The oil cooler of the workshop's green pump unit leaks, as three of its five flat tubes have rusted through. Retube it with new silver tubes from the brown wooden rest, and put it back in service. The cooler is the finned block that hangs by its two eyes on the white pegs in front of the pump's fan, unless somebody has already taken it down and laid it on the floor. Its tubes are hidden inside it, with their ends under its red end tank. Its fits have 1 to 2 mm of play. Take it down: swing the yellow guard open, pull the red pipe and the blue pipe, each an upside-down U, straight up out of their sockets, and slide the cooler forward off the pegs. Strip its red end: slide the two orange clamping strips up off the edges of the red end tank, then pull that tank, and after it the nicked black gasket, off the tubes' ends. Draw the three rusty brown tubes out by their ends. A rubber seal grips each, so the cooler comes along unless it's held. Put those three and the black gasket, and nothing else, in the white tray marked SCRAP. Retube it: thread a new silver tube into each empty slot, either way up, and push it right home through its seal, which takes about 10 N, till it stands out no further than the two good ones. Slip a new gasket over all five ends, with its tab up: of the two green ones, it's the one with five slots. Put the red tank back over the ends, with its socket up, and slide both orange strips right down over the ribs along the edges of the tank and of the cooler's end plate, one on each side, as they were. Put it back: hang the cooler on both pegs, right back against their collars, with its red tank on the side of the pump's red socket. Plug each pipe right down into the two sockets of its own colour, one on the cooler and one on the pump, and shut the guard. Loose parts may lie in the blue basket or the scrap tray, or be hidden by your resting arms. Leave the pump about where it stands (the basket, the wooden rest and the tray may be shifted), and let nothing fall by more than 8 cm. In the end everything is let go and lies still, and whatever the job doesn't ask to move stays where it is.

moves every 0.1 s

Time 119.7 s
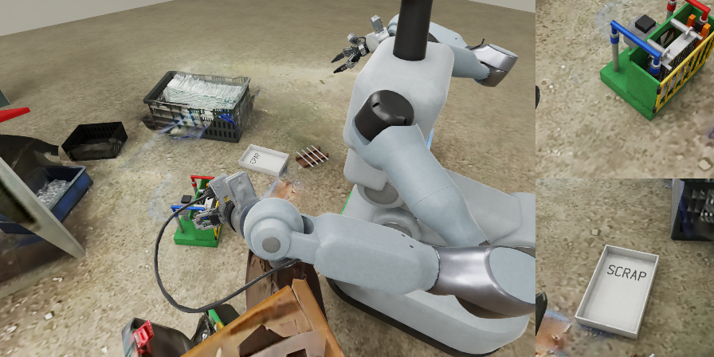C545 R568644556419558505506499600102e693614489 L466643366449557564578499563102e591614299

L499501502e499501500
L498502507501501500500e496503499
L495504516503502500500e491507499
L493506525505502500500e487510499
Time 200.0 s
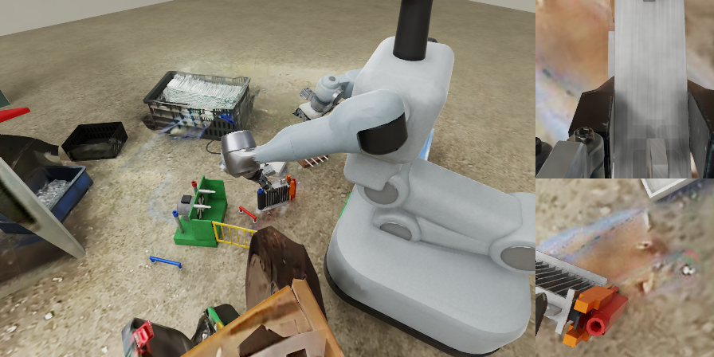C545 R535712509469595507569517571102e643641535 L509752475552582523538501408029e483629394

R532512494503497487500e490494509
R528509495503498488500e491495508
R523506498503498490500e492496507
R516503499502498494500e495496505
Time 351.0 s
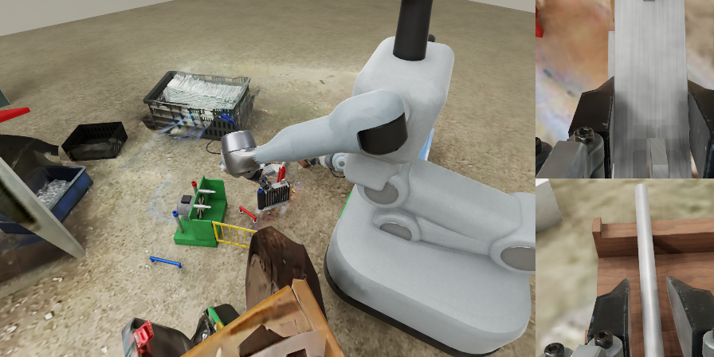C545 R552771550454558568583501556020e649661507 L509753475552582523539501408029e483629394

R499503504
R499503504
R497502504
R496502505
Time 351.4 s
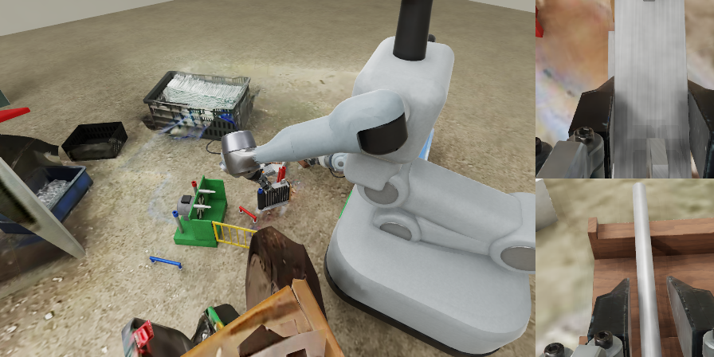C545 R552772551455558568583500556020e648662506 L509753475552582523539501408029e483629394

R497503505
R498501504
R499500502500501500495
R499500501500501501495
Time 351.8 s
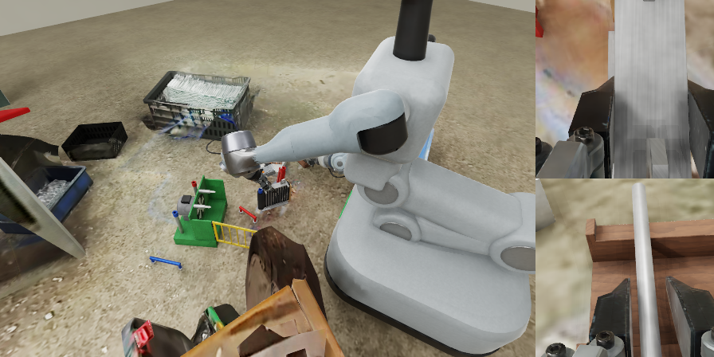C545 R551773552455558568583500555019e648663506 L509753475552582523539501408029e483629394

R499500501500501501491
R499499502500500500492
R499499501500500500493
R499499502500500500495
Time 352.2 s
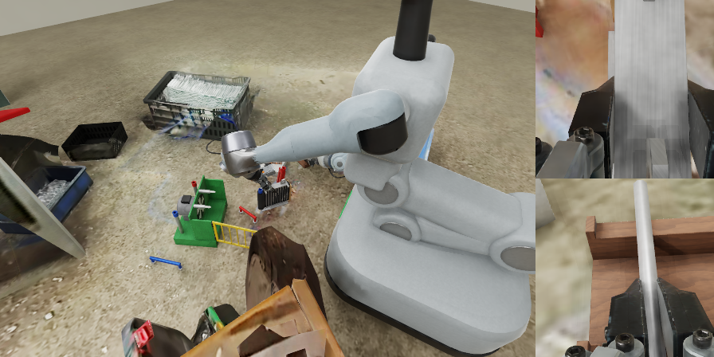C545 R551773552455558568583500555008e648663506 L509753475552582523539501408029e483629394

R499498502500500500495
R499498502500500500495
R499498502501500501495
R499499501501500501505
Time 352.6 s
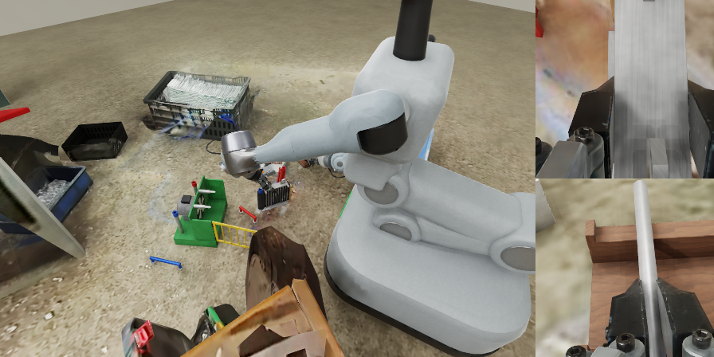C545 R551773552455558568583500555008e648663506 L509753475552582523539501408029e483629394

hold
hold
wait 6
R500494498500499500500
R499489496500497500500
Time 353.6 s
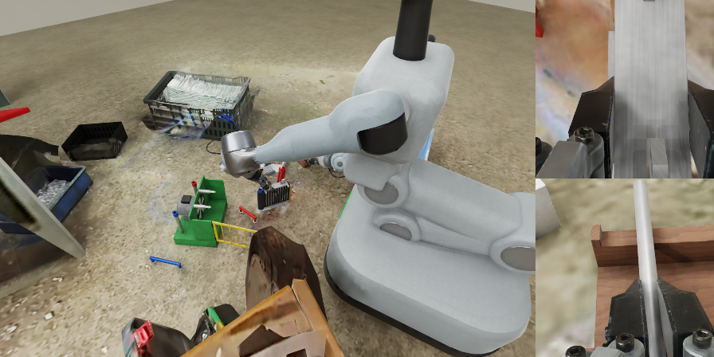C545 R551771552453557568583501556008e648662506 L509753475552582523539501408029e483629394

R501486495499496499500
R502486494499497499500
R501489495500498500500
R500494490500495500500
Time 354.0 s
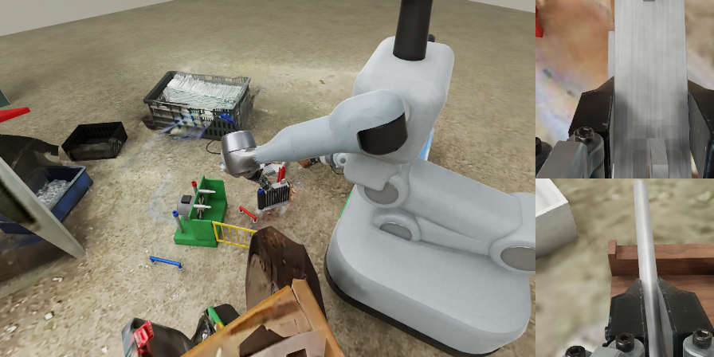C545 R550766550450557565580501560008e651659509 L509753475552582523539501408029e483629394

R501496487500492500500
R502497485500490499500
R501497485500491499500
R501497485500491500500
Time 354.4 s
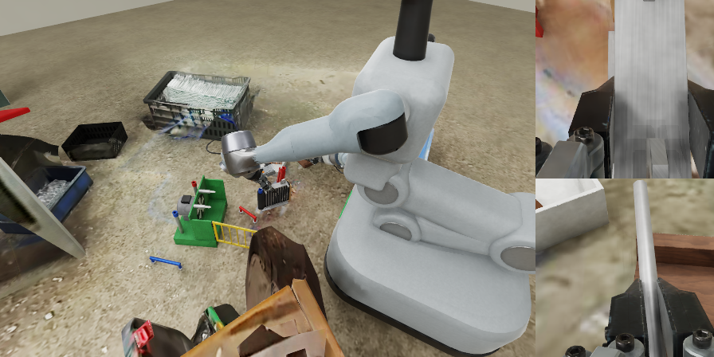C545 R550765544442557558571500570008e654655512 L509753475552582523539501408029e483629394

R500498484499490500500
R502499485499490499500
R501498486500491499500
R501499485500491499500
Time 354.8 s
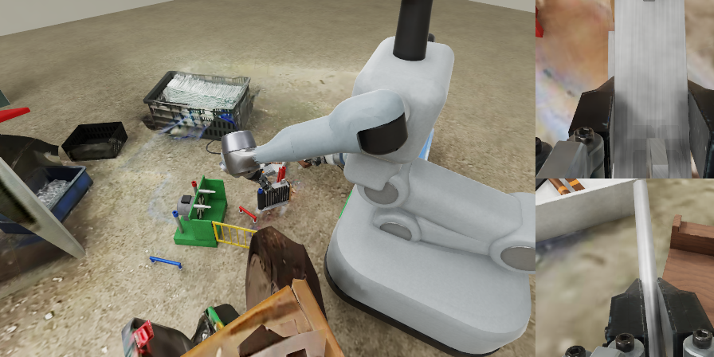C545 R549764538435557550561501579008e656652515 L509753475552582523539501408029e483629394

R501499484500491500500
R502499485500491500500
R502500486500491499500
R501499487500491499500
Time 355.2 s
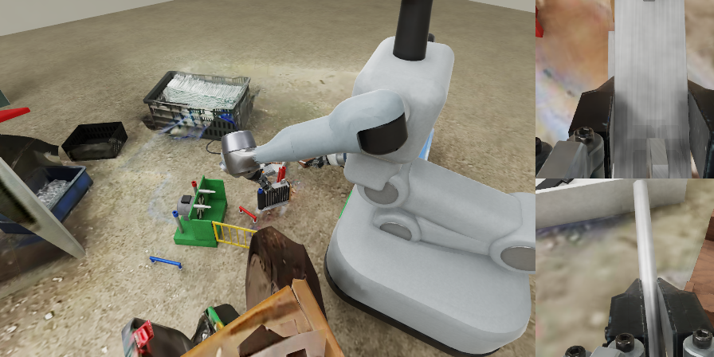C545 R549764533430557542552501586008e657650517 L509753475552582523539501408029e483629394

R501499486500491500500
R501500484500490500500
R502501486500491499500
R503501488500492499500
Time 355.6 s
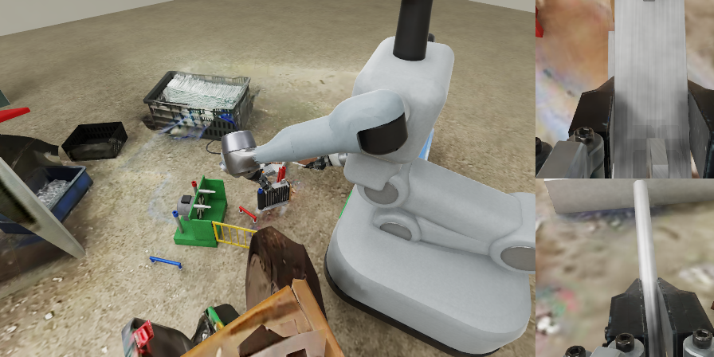C545 R548763526424557531538501592008e658647519 L509753475552582523539501408029e483629394

R501500487500491499500
R500500486500490500500
R500500488500491500500
R501500489500491500500
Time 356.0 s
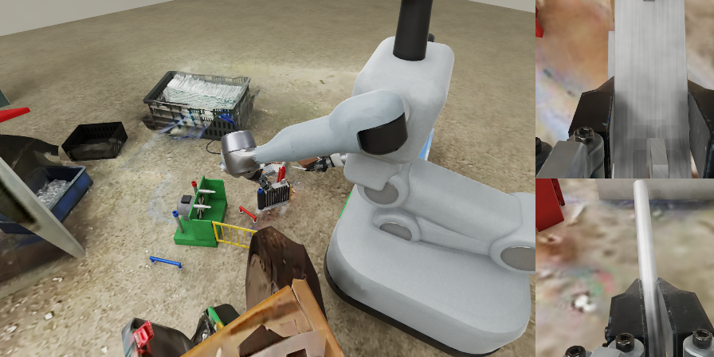C545 R548763519421557520525501597008e657645521 L509753475552582523539501408029e483629394

R500500488501491500500
R500500488501491499500
R501500488500492499500
R500500489500491500500
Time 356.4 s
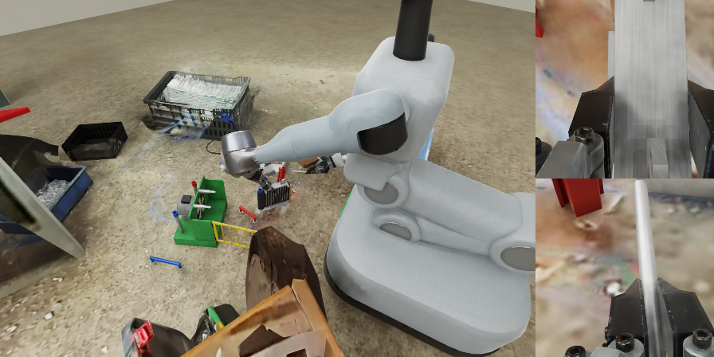C545 R548763514419558510513501599008e657644523 L509753475552582523539501408029e483629394

R499500486500490500500
R500500488501491500500
R501500490501492500500
R501501489500491499500
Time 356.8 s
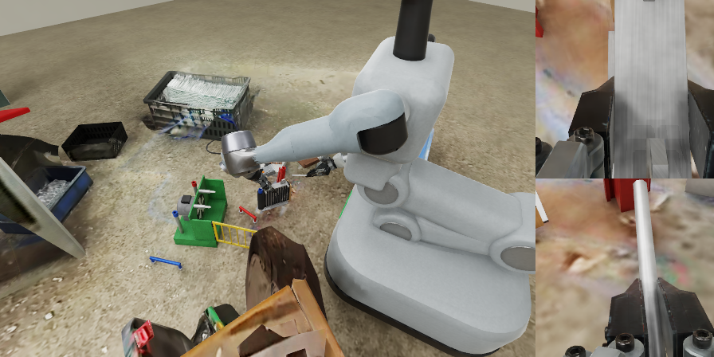C545 R548763507418557499499501600008e656643525 L509753475552582523539501408029e483629394

R501501489500491499500
R500500489501491500500
R501501488500491500500
R500501489500491500500
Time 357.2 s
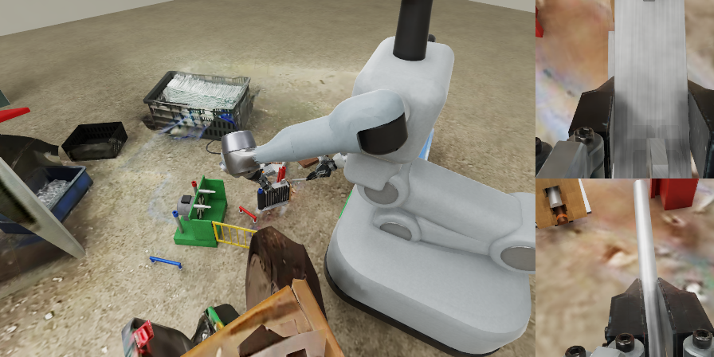C545 R547763502419557489487501599008e654643526 L509753475552582523539501408029e483629394

R500500490501491500500
R500500489501492499500
R501501490500493499500
R500500493500495500500
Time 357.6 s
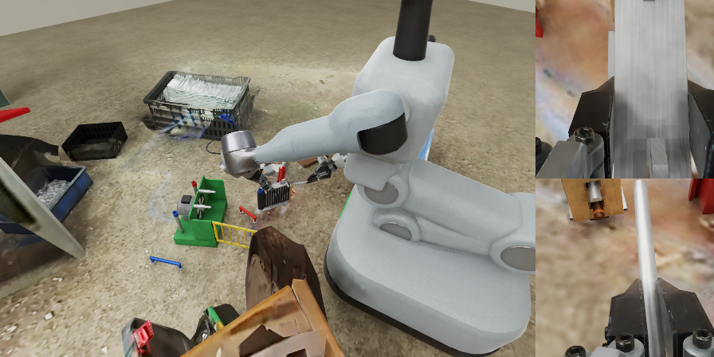C545 R547763496421557479475501597008e653642528 L509753475552582523539501408029e483629394

R499500495500495500500
R498500494500495500500
R498500494501496500500
R499501494501496500500
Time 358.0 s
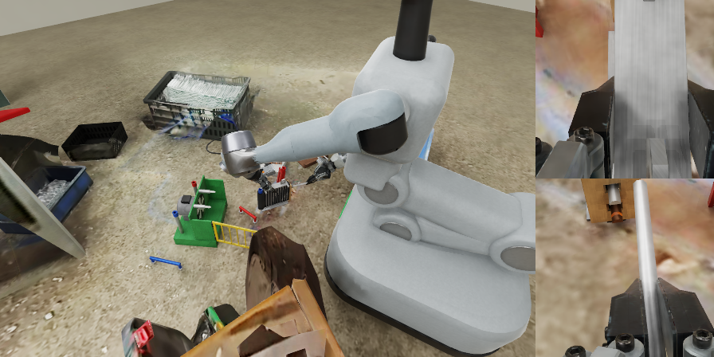C545 R547763494422557474468500595008e652643529 L509753475552582523539501408029e483629394

R499501493500496500500
R497500495500497500500
R498500495500497499500
R499500496
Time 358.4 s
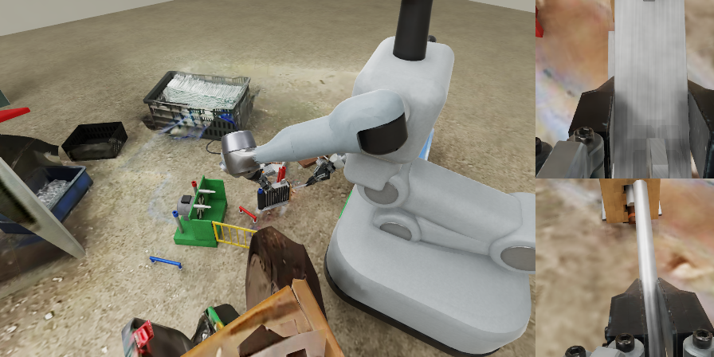C545 R546763491424558470464501593008e651643529 L509753475552582523539501408029e483629394

R497500498
R497500498
R495500498
R495500498
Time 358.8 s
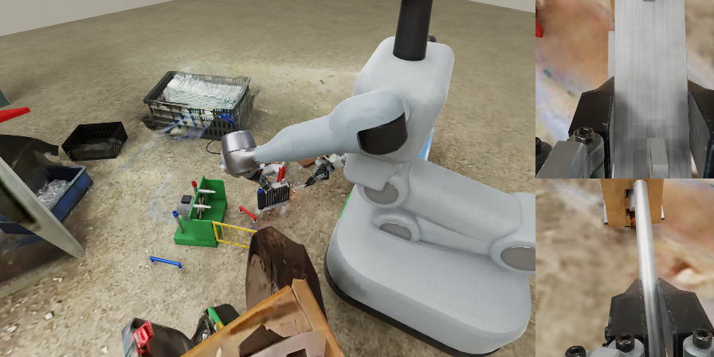C545 R545763491424558470463501593008e650644529 L509753475552582523539501408029e483629394

R495500497
R496500497500499500500
R495500497
R495500498
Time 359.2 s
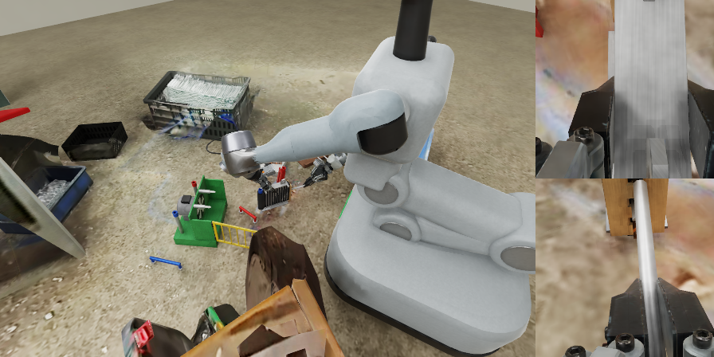C545 R543763490424558469463501593008e649645529 L509753475552582523539501408029e483629394

R496500498
R497500499
R498500499
hold
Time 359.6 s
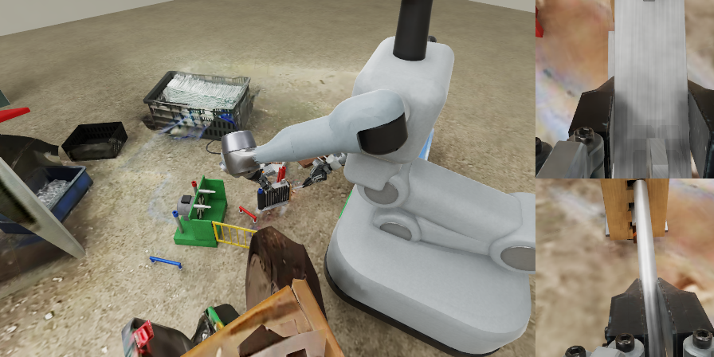C545 R542763489424558469463501593008e649645528 L509753475552582523539501408029e483629394

hold
hold
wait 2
R501500499500500501490
R503500499
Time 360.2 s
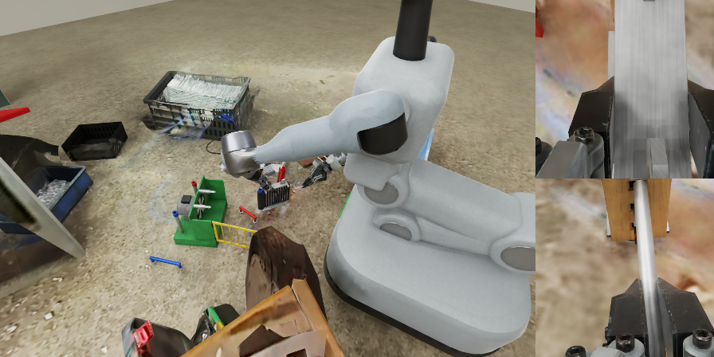C545 R542763489424557469462500593008e649645528 L509753475552582523539501408029e483629394

R501500499
R499500498
hold
R497500499
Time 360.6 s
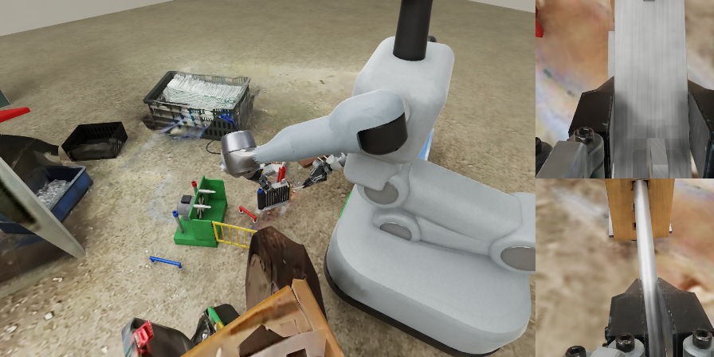C545 R542763489424557469463500593008e649645528 L509753475552582523539501408029e483629394

R496500498
R496499499
R496499499
R495499499
